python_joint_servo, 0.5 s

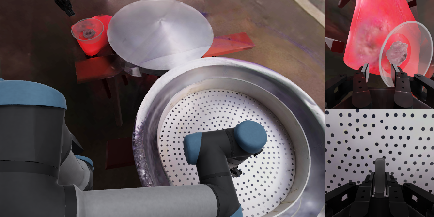R joints -212 -80 112 -123 -90 -24, 502 -457 122, 0 0 -100, -13 -99 0, 16. L joints -144 -59 87 -108 -116 23, 489 693 103, 12 -44 -89, 23 -86 46, 37. Camera 228 -459 864, 31 37 -88, 77 -64 0
right.servo_j([-3.696, -1.388, 1.961, -2.144, -1.569, -0.421])
right.gripper.move(0.016)
left.servo_j([-2.514, -1.022, 1.522, -1.886, -2.017, 0.409])
left.gripper.move(0.037)

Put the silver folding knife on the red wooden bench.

right.servo_j([-3.417, -1.540, 1.979, -2.007, -1.569, -0.143])
right.gripper.move(0.000)
